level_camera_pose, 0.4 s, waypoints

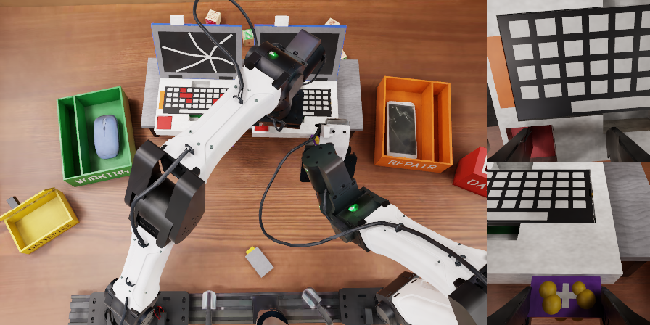R 149 797 300, 1 58 81, 100 1 -2, 44. L 52 776 346, 6 99 14, 99 -4 -11, 53. Camera 902, -2 95 31, 100 2 0
R537699325501558581600501498044 L513694336506599514599496489053

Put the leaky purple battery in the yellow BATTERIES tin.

R537699321501558581600501498000 L512697335504599511599497489054
